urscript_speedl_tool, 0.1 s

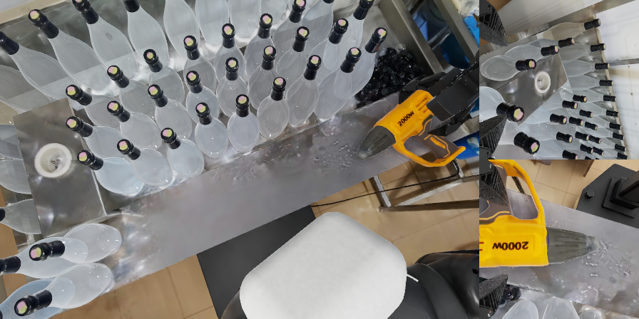R 441 755 257, -13 99 -11, -63 0 78, 92. L -498 520 -113, 12 58 81, 99 0 -14, 92. Camera 845, 0 98 20, 100 0 0

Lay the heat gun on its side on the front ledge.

speedl(in_tool([0.010, -0.003, 0.069, -0.08, 0.05, -0.11]), a=5) # right
rq_move(0) # right
speedl(in_tool([0.000, 0.000, 0.000, 0.00, 0.00, 0.00]), a=5) # left
rq_move(0) # left
